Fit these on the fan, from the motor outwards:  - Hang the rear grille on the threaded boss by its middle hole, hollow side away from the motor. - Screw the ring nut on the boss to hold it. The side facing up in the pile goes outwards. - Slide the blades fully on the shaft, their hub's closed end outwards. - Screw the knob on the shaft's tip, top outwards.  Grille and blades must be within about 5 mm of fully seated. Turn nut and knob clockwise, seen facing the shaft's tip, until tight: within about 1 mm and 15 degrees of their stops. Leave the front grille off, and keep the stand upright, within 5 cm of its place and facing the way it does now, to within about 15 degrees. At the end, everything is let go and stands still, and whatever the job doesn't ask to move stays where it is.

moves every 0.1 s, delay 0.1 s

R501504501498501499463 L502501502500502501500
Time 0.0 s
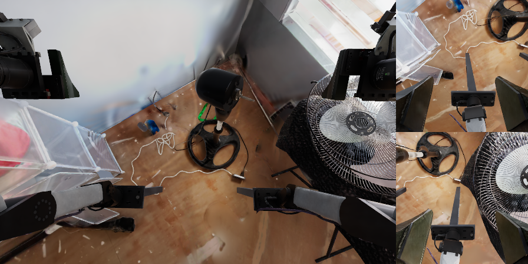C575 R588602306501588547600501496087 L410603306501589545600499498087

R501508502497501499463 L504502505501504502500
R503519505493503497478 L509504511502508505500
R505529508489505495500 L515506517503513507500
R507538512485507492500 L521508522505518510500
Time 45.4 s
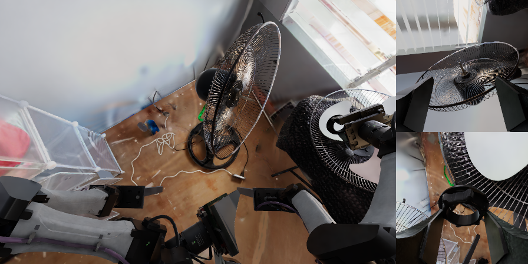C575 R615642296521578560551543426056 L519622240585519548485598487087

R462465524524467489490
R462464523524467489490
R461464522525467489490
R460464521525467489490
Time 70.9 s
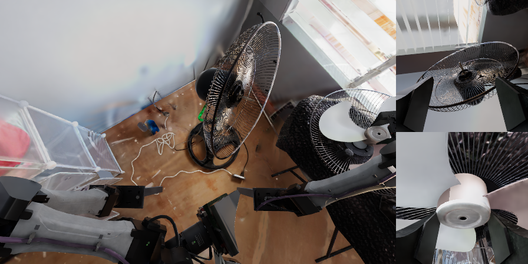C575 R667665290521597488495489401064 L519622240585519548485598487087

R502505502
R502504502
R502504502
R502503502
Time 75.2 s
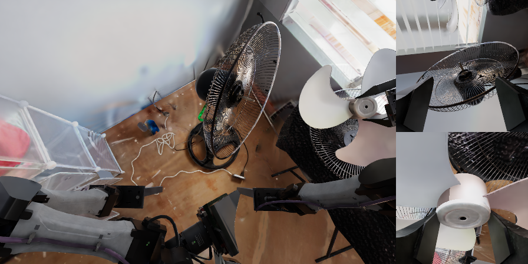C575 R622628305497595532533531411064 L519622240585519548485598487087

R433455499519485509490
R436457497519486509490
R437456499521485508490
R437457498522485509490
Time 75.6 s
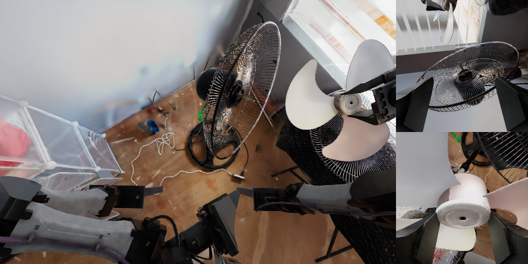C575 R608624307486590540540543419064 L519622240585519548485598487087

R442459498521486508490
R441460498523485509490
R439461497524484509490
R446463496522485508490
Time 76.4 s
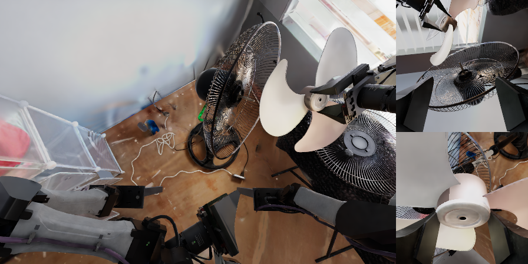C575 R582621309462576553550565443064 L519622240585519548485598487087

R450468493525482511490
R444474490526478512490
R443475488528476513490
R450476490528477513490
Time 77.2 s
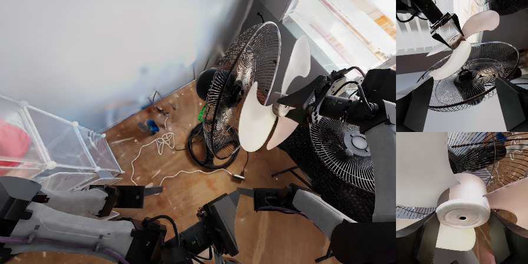C575 R562629308436554554549583475064 L519622240585519548485598487087

R476470489521486507490
R478469488519488507490
R479470488518488507490
R481469488516490506490
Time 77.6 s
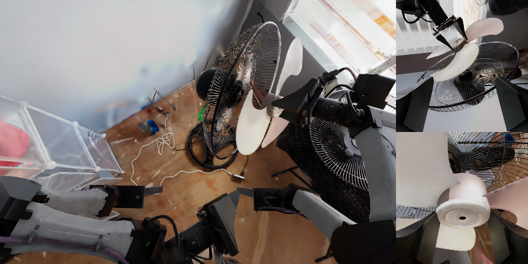C575 R559630308431548554548586485064 L519622240585519548485598487087

R482469487515490506490
R482470487515490506490
R482471486514490506490
R483470487513490506490
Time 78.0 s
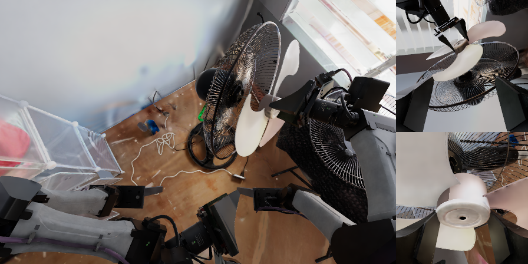C575 R557632308429545554548587490064 L519622240585519548485598487087

R485467488513491505490
R486466488512492505490
R487467488511493505490
R487467488511493505490
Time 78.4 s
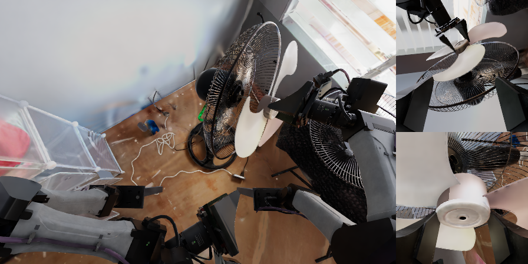C575 R556631308427544553547588493064 L519622240585519548485598487087

R488470489510493505490
R490476491507494504490
R494484494504496504490
R497490497501498503490
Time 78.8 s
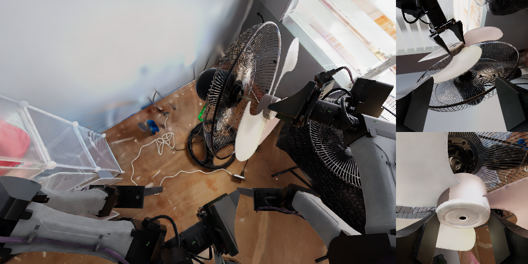C575 R553625306423537553545589503064 L519622240585519548485598487087

R499494498
R500496499
hold
hold
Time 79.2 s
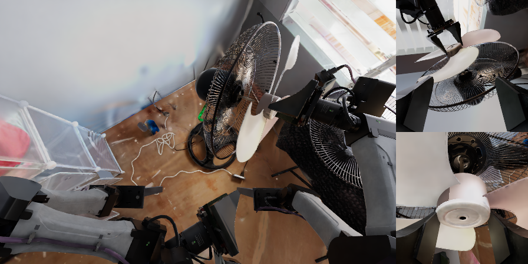C575 R553623305422535552543590504064 L519622240585519548485598487087

hold
hold
hold
hold
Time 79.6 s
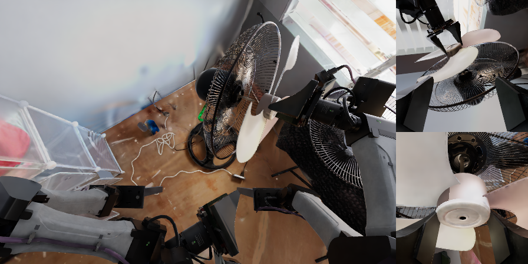C575 R553623305422535552543590504064 L519622240585519548485598487087

hold
R500502501
R499502502
R496504503
R494505505
R495506505
R496508507
R496511508501502498490
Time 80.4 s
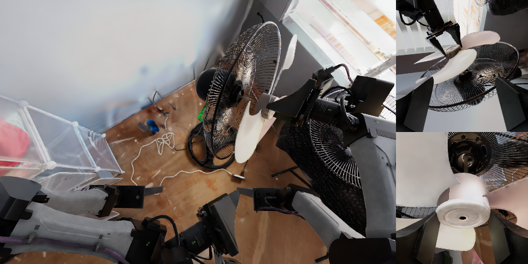C575 R551622305421534551542591504064 L519622240585519548485598487087

R496512508500502498490
R497512507500502498490
R499512507500503498490
R500512506500503498490
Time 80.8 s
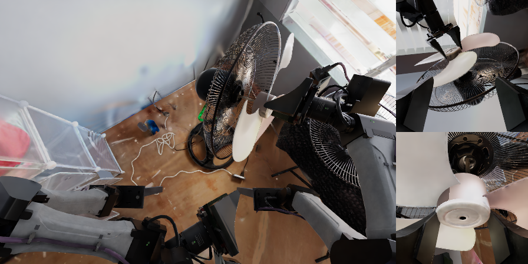C575 R549622306421534551542591504064 L519622240585519548485598487087

R500512505500503498490
R501511505500502498490
R501510504
R501510504
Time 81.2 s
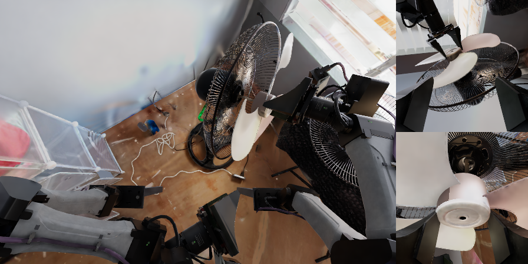C575 R549623306421534551542591504064 L519622240585519548485598487087

R501510504
R501509504
R501507503
R501504503
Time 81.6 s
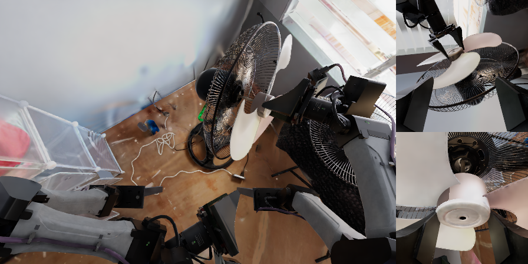C575 R549625307422536552543590503064 L519622240585519548485598487087

R500502502
hold
hold
hold
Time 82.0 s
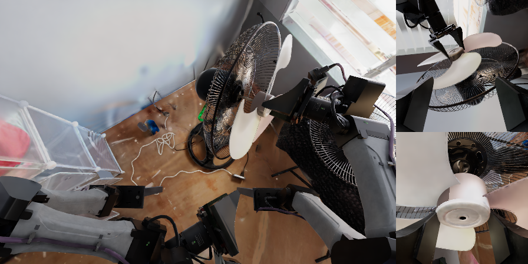C575 R549625307423536553544590504064 L519622240585519548485598487087

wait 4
R499501500
R498500500
R497500501
R498500502
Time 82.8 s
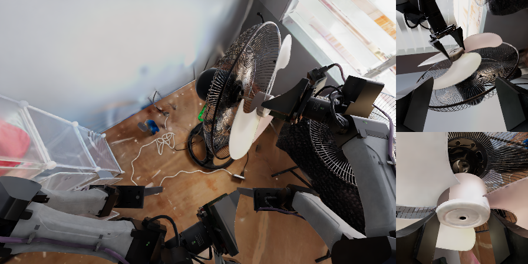C575 R549625307422536552543590503064 L519622240585519548485598487087

R498500503
R499501503
R499501502
R500501502
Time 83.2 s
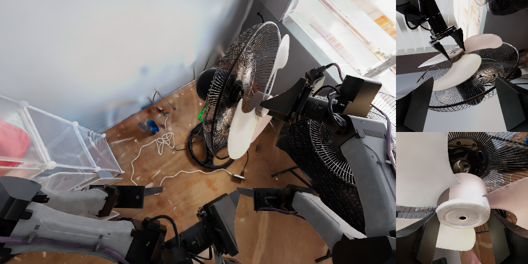C575 R548625308422536552543590503064 L519622240585519548485598487087

R500500502
R500499502
hold
hold
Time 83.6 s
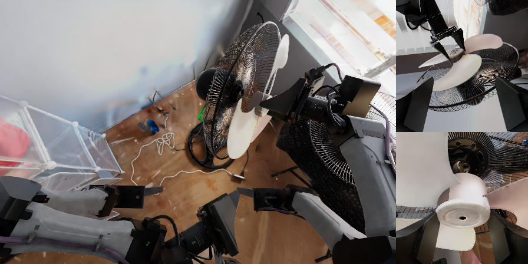C575 R548625308422536552543590503064 L519622240585519548485598487087

hold
hold
R500500501
hold
hold
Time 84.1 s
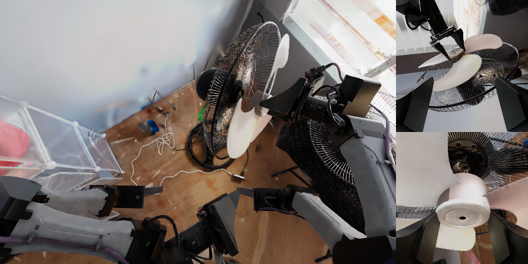C575 R548625308423536552544590503064 L519622240585519548485598487087

hold
hold
R500499500
R499499500
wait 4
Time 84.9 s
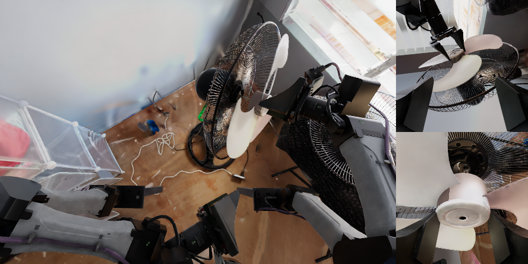C575 R547625308423536552544590503064 L519622240585519548485598487087

R500499501
hold
hold
hold
hold
hold
R499499501
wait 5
R500500501
R499500501
hold
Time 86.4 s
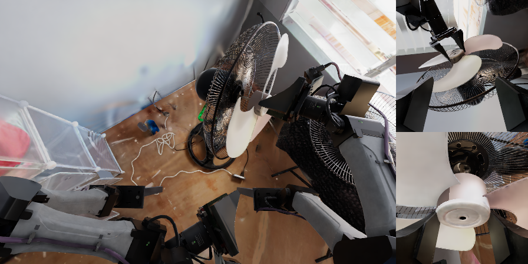C575 R547625309423536552544590503064 L519622240585519548485598487087

hold
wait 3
R499501500
hold
hold
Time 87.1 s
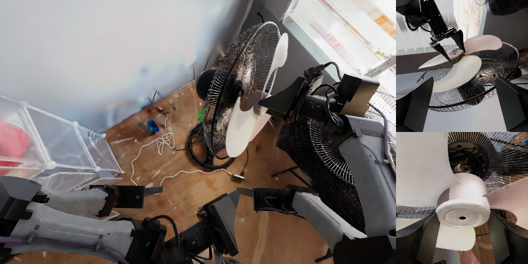C575 R547625309422536552544590503064 L519622240585519548485598487087

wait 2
R499502500
R498502500
R498502500
R499503500
